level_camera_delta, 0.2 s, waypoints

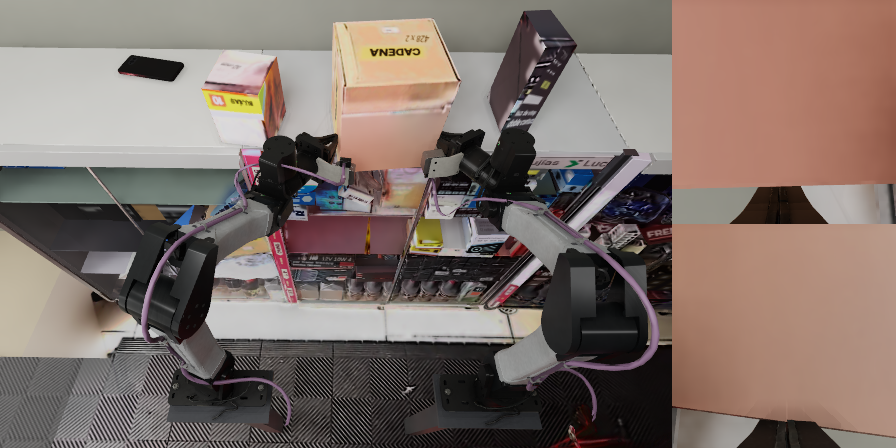R 224 569 588, -53 12 84, -5 -99 12, 0. L -4 577 586, 58 8 81, -2 100 -8, 0. Camera 643, 0 84 54, 100 0 0

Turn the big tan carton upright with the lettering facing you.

R474480500490485519501 L515475495494503484500
